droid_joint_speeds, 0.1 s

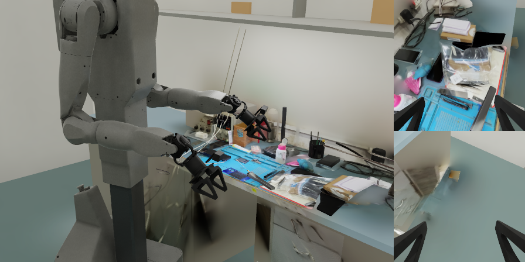R joints 6 -9 -1 96 -1 -39 0, 593 -297 226, 78 -8 -62, 0 -99 13, 89. L joints -6 8 0 -98 0 40 -1, 592 289 234, 78 9 -61, -1 -99 -16, 89. Torso joints -65. Base. Camera 1027 -1408 879, -40 85 -34, 91 42 0

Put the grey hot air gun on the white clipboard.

[0.00, 0.00, 0.00, 0.00, 0.00, 0.00, 0.00, 0.01, 0.00, 0.00, 0.00, 0.00, 0.00, 0.00, 0.00, 0.01, 0.000, 0.050, -0.004, 0.00]
